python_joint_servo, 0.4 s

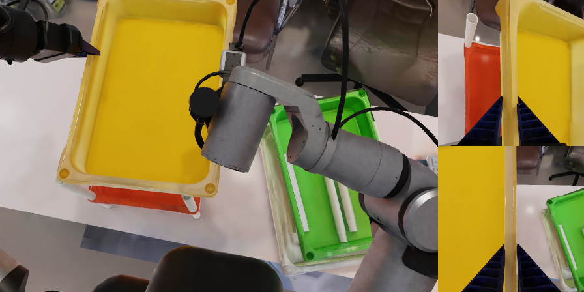R joints -117 -44 61 -93 -91 90 -13, 422 25 445, 45 17 -88, 9 -98 -15, 19. L joints -94 87 -64 -68 120 79 70, 505 316 449, 44 -40 -81, 7 -88 47, 23. Camera 142 -21 1123, 29 5 -95, 18 -98 0
right.servo_j([-2.034, -0.760, 1.073, -1.616, -1.588, 1.570, -0.224])
right.gripper.move(0.019)
left.servo_j([-1.636, 1.514, -1.110, -1.186, 2.093, 1.373, 1.217])
left.gripper.move(0.023)

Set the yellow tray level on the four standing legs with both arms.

right.servo_j([-2.063, -0.699, 1.084, -1.571, -1.573, 1.570, -0.195])
right.gripper.move(0.000)
left.servo_j([-1.618, 1.515, -1.106, -1.121, 2.109, 1.399, 1.294])
left.gripper.move(0.000)
